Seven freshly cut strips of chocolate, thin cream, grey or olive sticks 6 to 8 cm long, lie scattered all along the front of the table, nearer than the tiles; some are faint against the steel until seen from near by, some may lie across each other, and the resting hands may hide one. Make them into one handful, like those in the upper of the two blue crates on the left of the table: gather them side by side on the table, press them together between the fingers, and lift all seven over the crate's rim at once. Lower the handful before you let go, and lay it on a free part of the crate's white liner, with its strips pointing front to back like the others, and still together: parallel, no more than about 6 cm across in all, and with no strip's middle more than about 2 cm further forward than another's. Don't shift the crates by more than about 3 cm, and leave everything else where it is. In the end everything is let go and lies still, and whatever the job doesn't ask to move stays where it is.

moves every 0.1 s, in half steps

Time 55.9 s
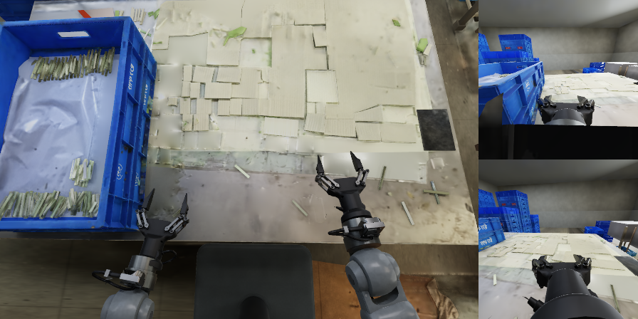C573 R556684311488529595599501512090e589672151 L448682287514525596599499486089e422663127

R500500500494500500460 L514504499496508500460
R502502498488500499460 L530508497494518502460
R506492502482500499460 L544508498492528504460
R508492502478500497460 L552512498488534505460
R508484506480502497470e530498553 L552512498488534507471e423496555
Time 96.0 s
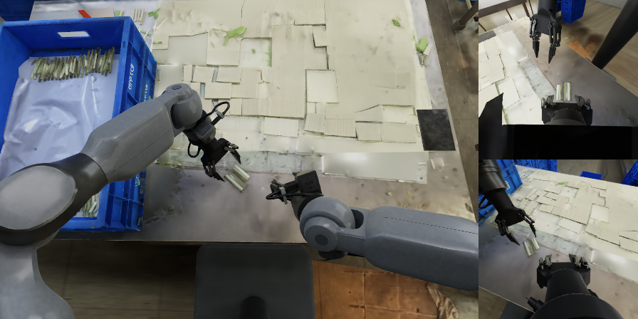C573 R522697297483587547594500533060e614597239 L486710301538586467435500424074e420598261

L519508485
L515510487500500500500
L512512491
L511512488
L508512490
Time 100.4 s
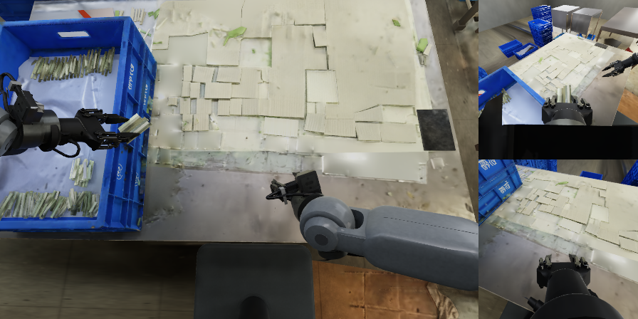C573 R522697297483587546594500533060e614597239 L430654319549578539563499423048e366586208

L467472513502478498500
L449470518502468500500
L437466523504462500500
L435474519500462500500
L433484519500462502500
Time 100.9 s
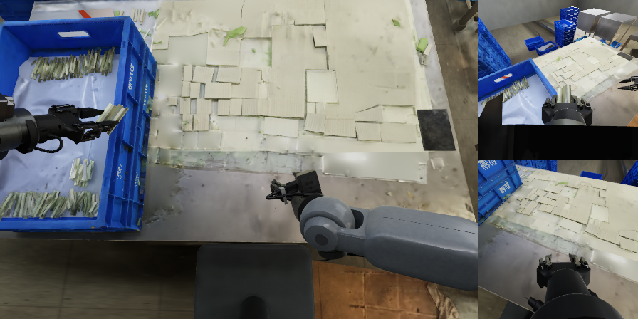C573 R522697297483587546594500533060e614597239 L417648324536577553584498446048e365578202

L431486521500462504500
L435498517498462502500e512450495
L435504519498462502500
L437518517496464502500
L441526517496466502500e513478517
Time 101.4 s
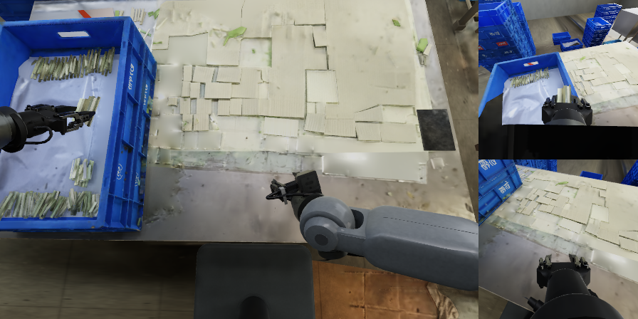C573 R522697297483587546594500533060e614597239 L401650329515579560597498477048e368569202

L447542516496470504500e517476525
L449548512494474504500
L459556510492480502500
L465560510494482500500
L474562509494486500500e524484543
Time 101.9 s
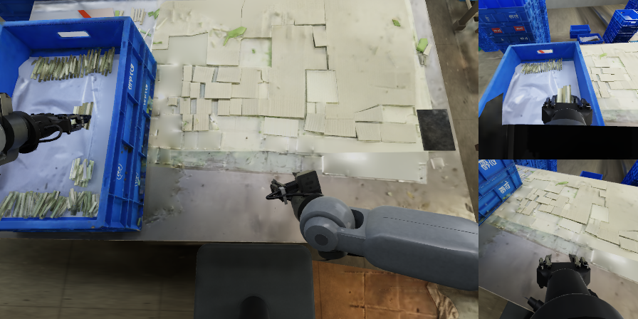C573 R522697297483587546594500533060e614597239 L391664332503582557600499497048e371567210

L480564507494490502500e528482547
L482560505494492504500
L484556501494494500500
L490542504
L496518506e517488523
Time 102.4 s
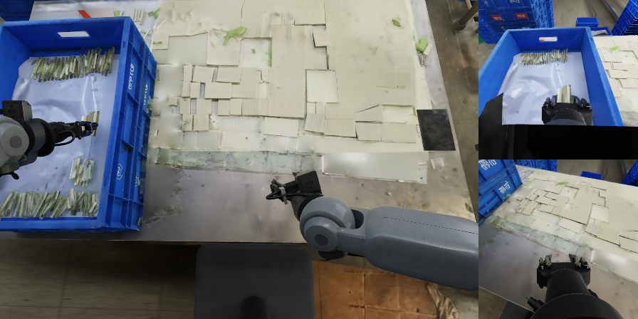C573 R522697297483587546594500533060e614597239 L388677332500585553600499502048e375566218

L500514506498498500500e521482523
L494514506
L494520504
L498516502
L500512504e515490517
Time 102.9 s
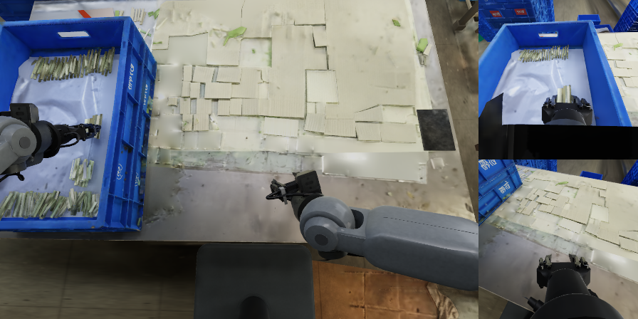C573 R522697297483587546594500533060e614597239 L387682332499586552600499503048e378565222

L500510506500500500500e519488521
L496512502
L496512504
L498508502
hold
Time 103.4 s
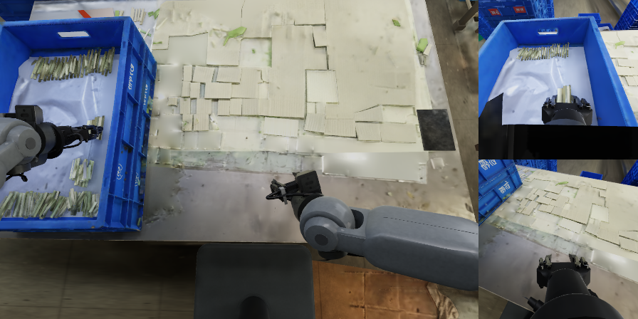C573 R522697297483587546594500533060e614597239 L387684332498586551600500503048e380564225

L500498504
L500498504
L500498504e506496506
Le506496506
hold
L500496502
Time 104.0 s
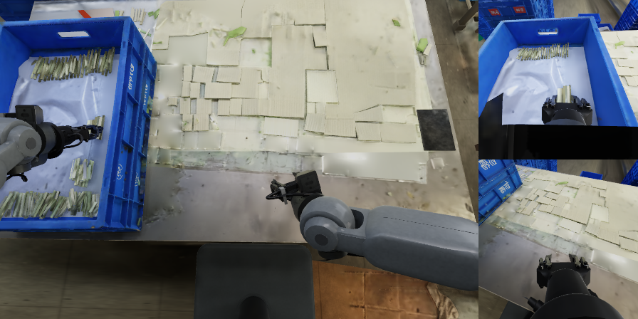C573 R522697297483587546594500533060e614597239 L387684332499586551600500503048e381564225

L500496502
hold
hold
hold
L502504500
L502508500
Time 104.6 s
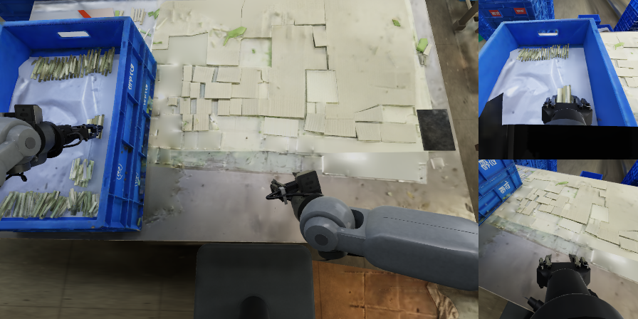C573 R522697297483587546594500533060e614597239 L387684333499586552600500503048e381564225

L500512500
L500512498
L502510500e513494513
L502508500e513492515
L498508496
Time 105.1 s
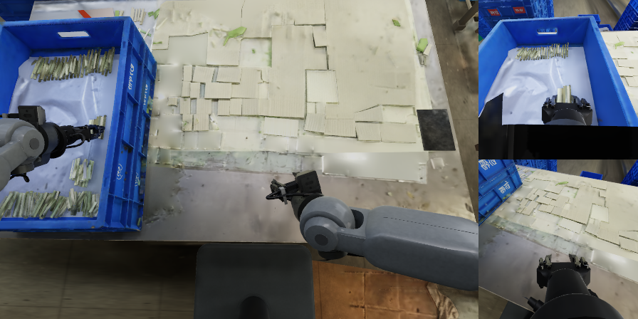C573 R522697297483587546594500533060e614597239 L387686333499586552600500503048e383563227

L496508496
L500508498
L500510498
L500510498
L502508498
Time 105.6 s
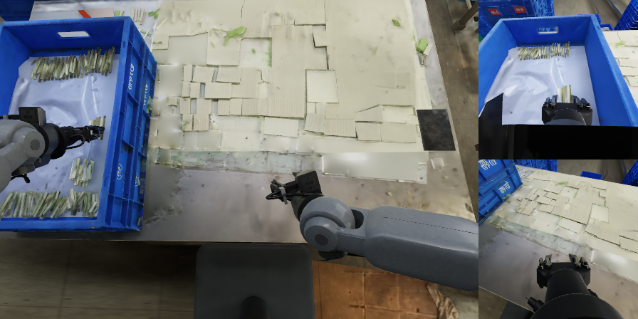C573 R522697297483587546594500533060e614597239 L387687333498585552600500503048e383563228

L502508498e510498510
L500500500
L500500500500500500500
hold
hold
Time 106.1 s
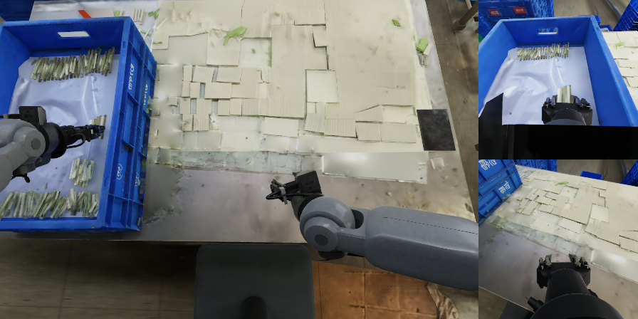C573 R522697297483587546594500533060e614597239 L387687334499585552600499503048e384563228

L500502498500500500514
L500502498500500500510
L500498498500500500506
L500496500
L498486500
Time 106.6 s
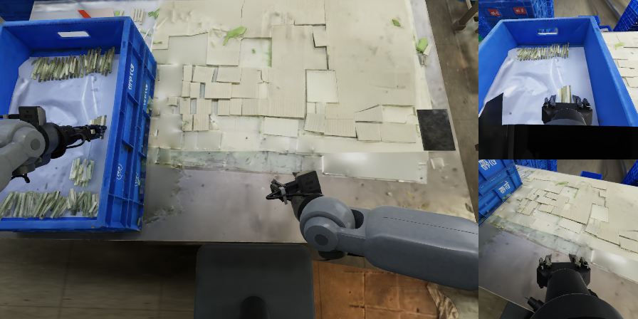C573 R522697297483587546594500533060e614597239 L387686334499585553600499503058e384562228

L498478498
L498460498
L498450496
L496430490506500500527
L495416484510500500527
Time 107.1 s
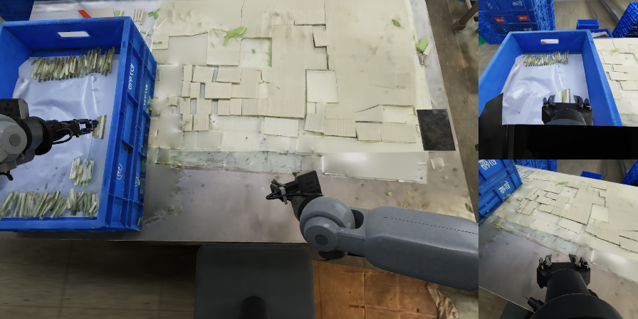C573 R522697297483587546594500533060e614597239 L386673332499584555600499504073e382556220

L495414476512500501518
L495416476514500501500
L495426474514500499500
L497434476514502499500
L497450480510502500500
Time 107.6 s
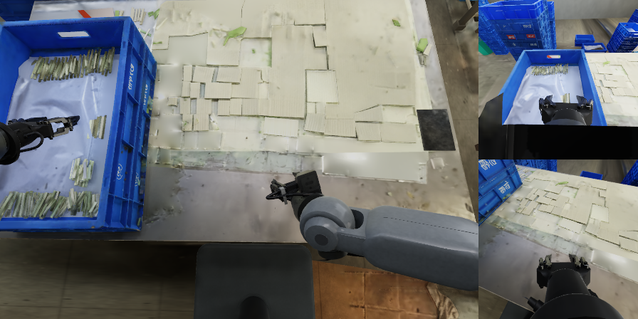C573 R522697297483587546594500533060e614597239 L385653327499577564600499503084e376551203

L499464484508500500500
L498482490e485512473
L500496496e489514487
hold
hold
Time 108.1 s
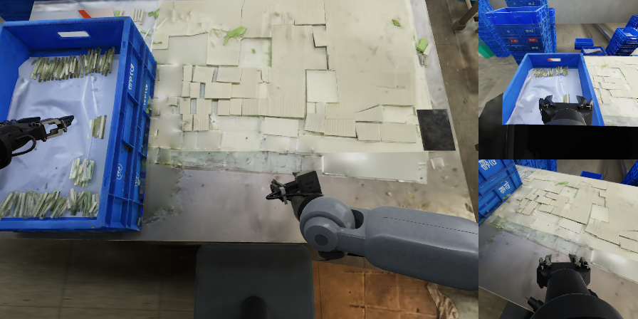C573 R522697297483587546594500533060e614597239 L384650325499575566600499504084e374552197

hold
hold
hold
hold
hold
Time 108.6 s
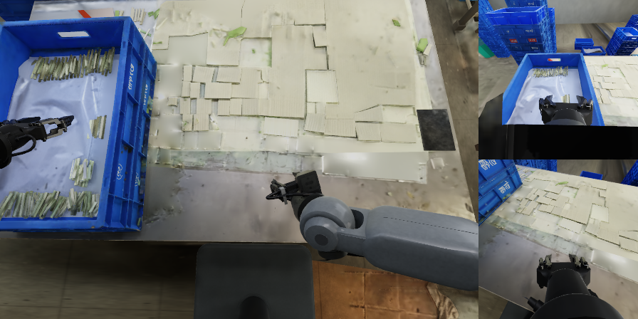C573 R522697297483587546594500533060e614597239 L384650325499575566600499503084e374552197

hold
hold
hold
hold
hold
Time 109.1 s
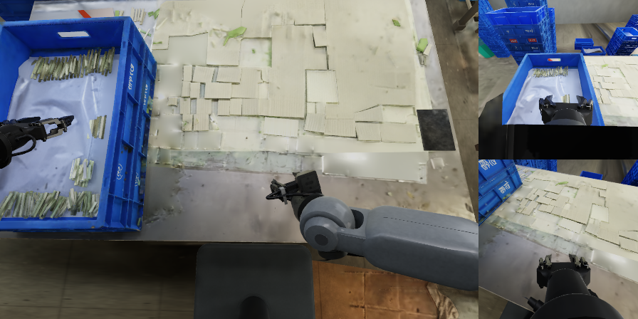C573 R522697297483587546594500533060e614597239 L384650325499575566600499503084e374552197

hold
hold
